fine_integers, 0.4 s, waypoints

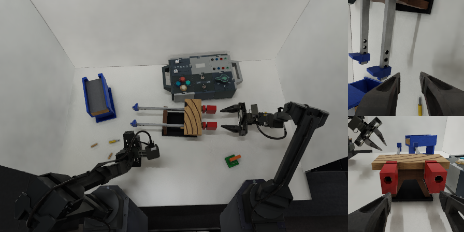R 351 -200 95, 8 100 0, 100 -8 1, 66. L 261 182 109, 68 -13 -72, -73 -7 -68, 25. Camera -20 32 1017, 39 -1 -92, -4 -100 -1
35146,-19990,9515,-12656,-11754,-12725,6602,26088,18188,10904,-18450,18060,-8701,2512

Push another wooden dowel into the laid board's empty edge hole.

35143,-19989,9514,-12656,-11755,-12724,6720,26191,30997,7629,-23976,16161,-4835,2358
